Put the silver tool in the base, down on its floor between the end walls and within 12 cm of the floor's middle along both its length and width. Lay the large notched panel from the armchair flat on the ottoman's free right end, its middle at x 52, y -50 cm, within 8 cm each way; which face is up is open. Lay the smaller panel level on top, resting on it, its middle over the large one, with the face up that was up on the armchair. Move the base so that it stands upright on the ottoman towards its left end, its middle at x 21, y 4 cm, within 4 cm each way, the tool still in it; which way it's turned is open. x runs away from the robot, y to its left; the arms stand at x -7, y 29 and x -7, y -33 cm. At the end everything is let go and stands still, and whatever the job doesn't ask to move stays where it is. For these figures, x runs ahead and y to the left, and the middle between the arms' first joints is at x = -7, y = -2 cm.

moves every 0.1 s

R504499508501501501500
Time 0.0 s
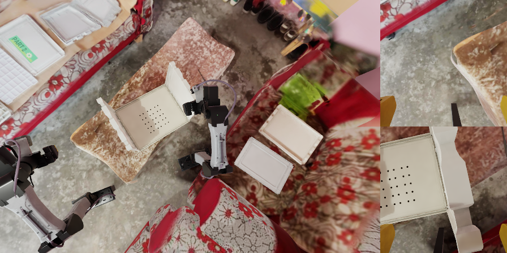C575 R545720324481588543592502538094 L379721259482589541593502537094

R508497517502502503500
R516494539504503506500
R522489557507504510500
R525490568510502511493
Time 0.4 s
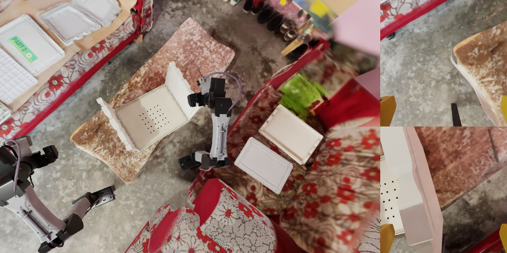C575 R552722337479587546595507531093 L379721259482589541593502537094

R524494568510500510493
R525506566508498506491
R524519563504496504495
R520530559503493501491
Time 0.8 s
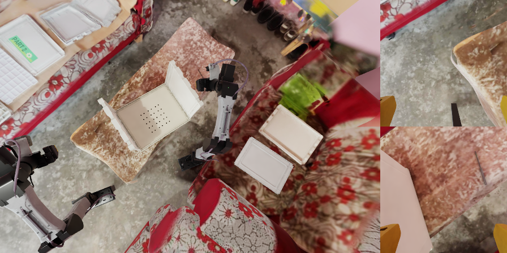C575 R562729359476584549595511529082 L379721259482589541593502537094

R520536557503491498493
R518543554503489495489
R518546554503489494492
R516549552504488492487
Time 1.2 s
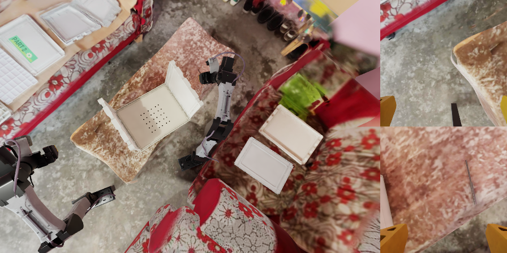C575 R568748376475585546593507536067 L379721259482589541593502537094

R516551551504488491490
R515552548504488490486
R515552546504488489490
R513539536504490490492
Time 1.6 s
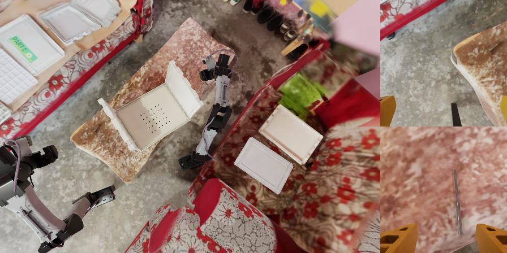C575 R571766389477587544589501545051 L379721259482589541593502537094

R510525528504492492500
R507505520505495494500
R505494516506497496500
R503490512506498497500
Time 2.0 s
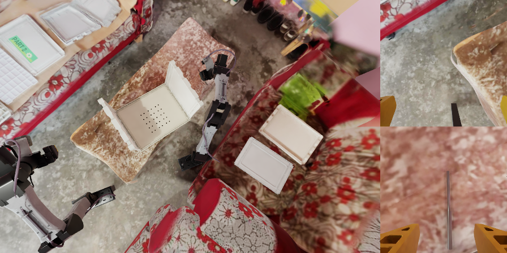C575 R573775394479588543586496550048 L379721259482589541593502537094

R502492510505498498500
R502493508504498499500
R502493507503499499500
R502493507503499499500
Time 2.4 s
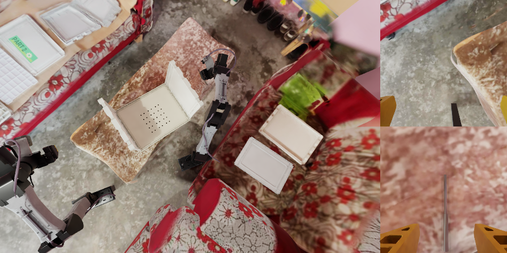C575 R573774395479587544586495551048 L379721259482589541593502537094

R501496505
R501501502
R501503501
R500502501
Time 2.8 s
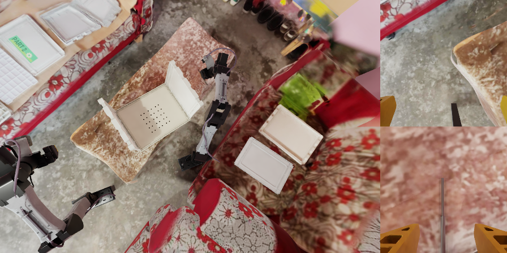C575 R573773396479587546585493551048 L379721259482589541593502537094

hold
hold
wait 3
R501505497498500500500
R502510495497500501500
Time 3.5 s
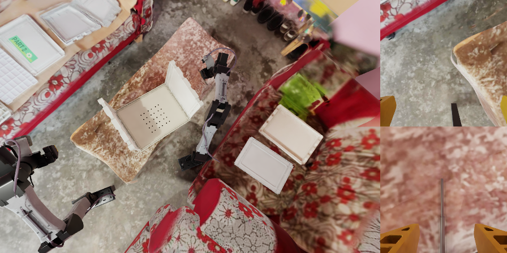C575 R573773397479587546585493551048 L379721259482589541593502537094

R505524491492500501500
R508537486488500501500
R509542485488500501500
R508538488491500501500
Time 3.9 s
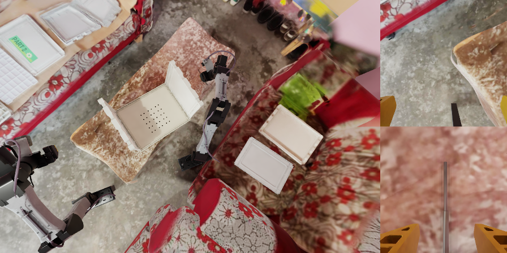C575 R575783394478590537586499552048 L379721259482589541593502537094

R505528491495500500500
R502525492496500500500
R500527491496500500500
R500531490495500500500
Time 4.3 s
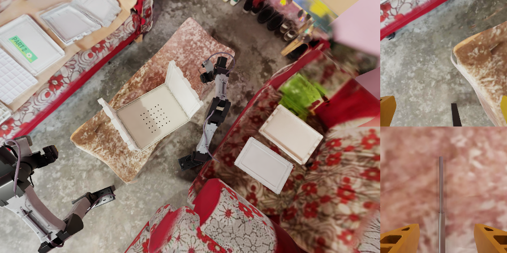C575 R576787394479590537586499551048 L379721259482589541593502537094

R500529489495500500500
R500525489495500501500
R500519489496500501500
R500515490496500500500
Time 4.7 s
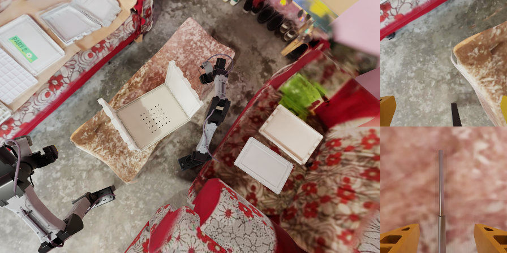C575 R576791394479591537586499551048 L379721259482589541593502537094

R500514490496500500500
R500512490496500500500
R500512490496500500500
R500512490496500501500
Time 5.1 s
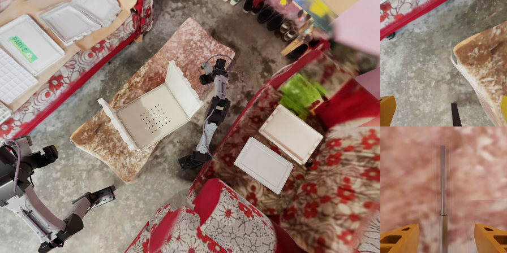C575 R576792393479591536586500551048 L379721259482589541593502537094

R500509493497500500500
R500505496
R501504497
R500502498
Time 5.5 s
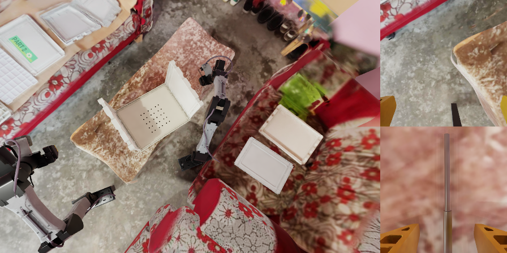C575 R576794392479592533586501552048 L379721259482589541593502537094

hold
hold
R500501501
R500502501
R500504500
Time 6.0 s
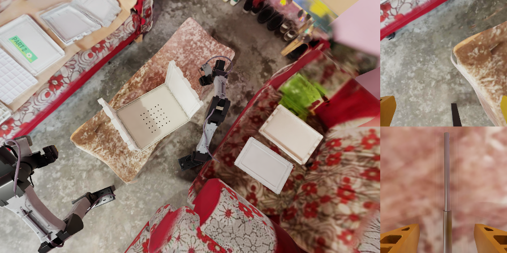C575 R576794392479592534586501552048 L379721259482589541593502537094

R500505499
R500505499
R500505498
R500504498
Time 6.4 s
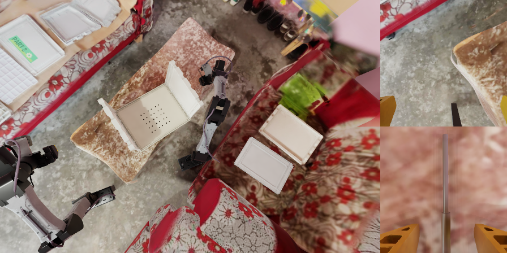C575 R576794392479592534586500552048 L379722259482589541593502537094

R499504498
R500504498
R500504498
R499504498
R499504498
R500504498
R500504498
R499504498
R500504498
R500504498
R500504498499500501493
R500504498499500501493
R499503498499500501480
R498503498499500501483
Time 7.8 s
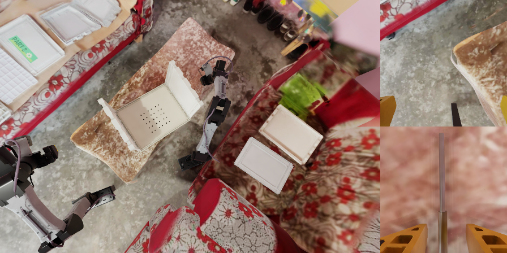C575 R577794392479591535586500551029 L379722259482589541593502537094

R498502498499500501475
R497502498498500500483
R497502499498499500485
R498501500499500500493
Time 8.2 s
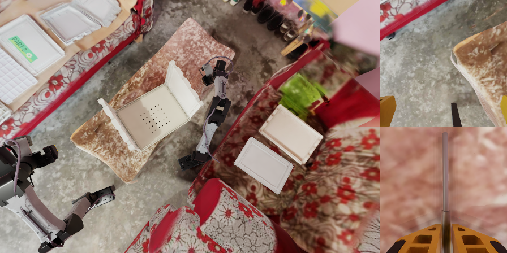C575 R577794392479591535586500551007 L379722259482589541593502537094

R498501500499500500494
R499500500499500500494
R500486500499500500494
R500472500
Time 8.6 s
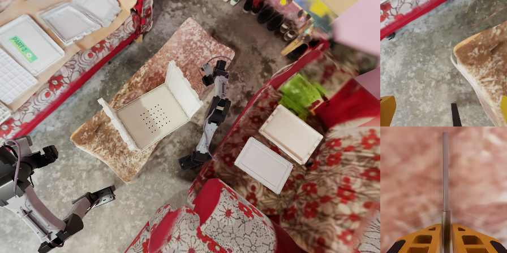C575 R577794390478592531586503551007 L379722259482589541593502537094

R500457503
R501443509507500498494
R498427512512500498494
R494414512516500497494
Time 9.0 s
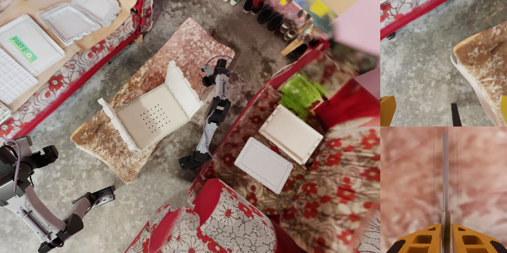C575 R576791385476595522586510550007 L379722259482589541593502537094

R486398506519500497494
R479381502522501497494
R474373496524501497494
R472381488523501498494
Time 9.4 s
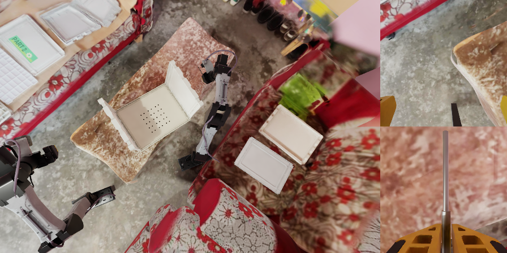C575 R570767383478592531586503551007 L379722259482589541593502537094

R472392484521502499494
R471399481520503500494
R470400481522503501494
R469398479524504502494
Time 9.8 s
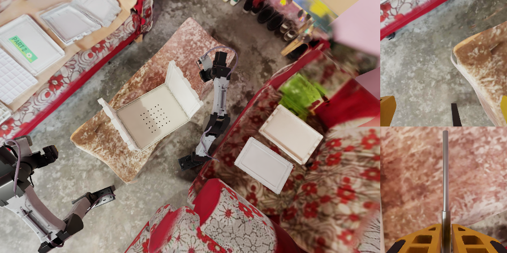C575 R561745378478588543586497551007 L379722259482589541593502537094

R468397475525504503494
R468399472525504505494
R466402467525504506494
R465406464524504507494
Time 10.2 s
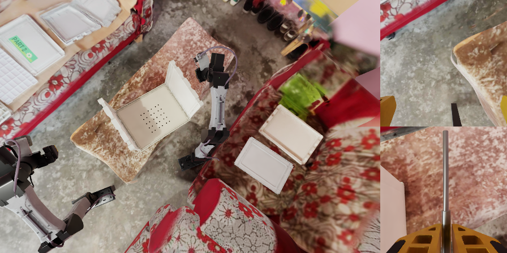C575 R551726371476580555587493549007 L379722259482589541593502537094

R463413459523504509494
R462418455522504510494
R461431449518504511494
R461440446516504512494
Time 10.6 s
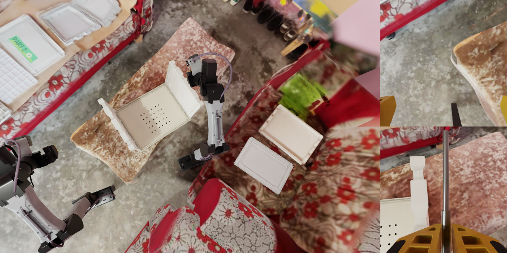C575 R535709358470570565587493548007 L379722259482589541593502537094

R462458443511505512494
R463472443508505512494
R468489447504505510494
R472500451502505508494
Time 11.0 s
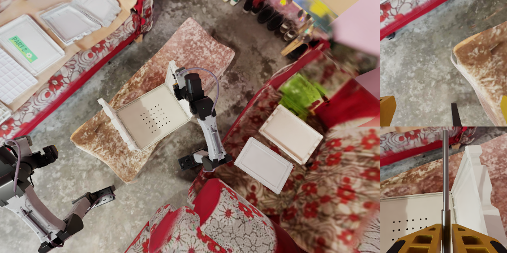C575 R519711341465570562587500550007 L379722259482589541593502537094

R478513458500505506494
R481521462499505504494
R485527467498505502494
R486529469498505501494
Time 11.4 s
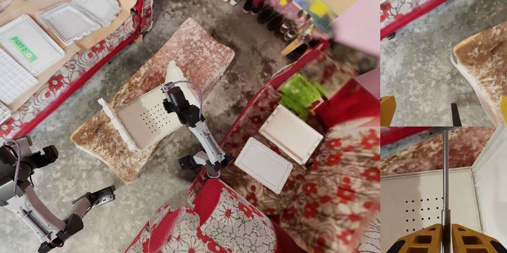C575 R510730328468580552587502550007 L379722259482589541593502537094

R488531472499504501494
R489532474499504501494
R491531477500503501494
R491531480500502501494
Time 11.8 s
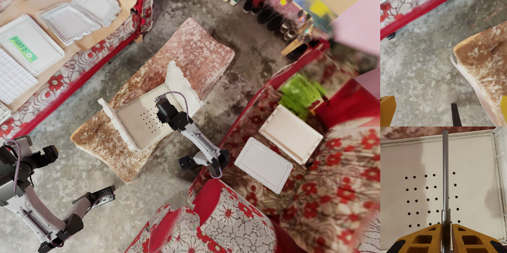C575 R506750318475588542586500551007 L379722259482589541593502537094

R491531483501502501494
R490532484500501501494
R490534486500501501494
R489534487500501501494
